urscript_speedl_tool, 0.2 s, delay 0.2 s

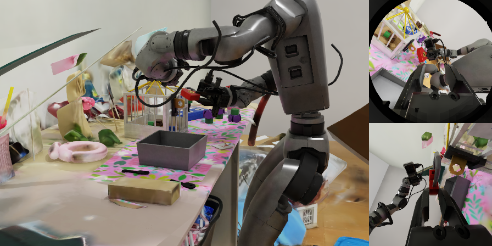R 37 233 1235, -76 -16 -63, -29 95 10, 16. L -7 161 1146, 40 27 88, 64 -77 -6, 39. Camera 368, 0 24 97, 100 0 0

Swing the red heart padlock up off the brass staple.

speedl(in_tool([0.017, -0.047, -0.009, 0.36, -0.79, -0.44]), a=5) # right
rq_move(255) # right
speedl(in_tool([0.008, -0.002, 0.084, -0.01, -0.21, 0.00]), a=5) # left
rq_move(130) # left
